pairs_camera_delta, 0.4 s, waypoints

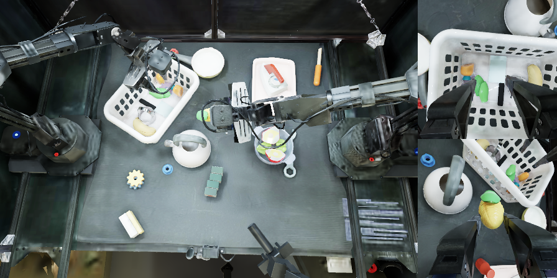R 20 -69 812, -66 -2 75, -11 -99 -13, 30. L -145 -164 878, 42 45 79, -43 86 -26, 41. Camera 925, -1 -32 -95

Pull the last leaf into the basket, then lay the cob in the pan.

R: position x=-3 y=-5 z=-3 rotation rx=-23.7 ry=-1.4 rz=+26.9 grip=-30 | L: position x=+39 y=+25 z=-33 rotation rx=-5.8 ry=+10.4 rz=-6.4 grip=+1
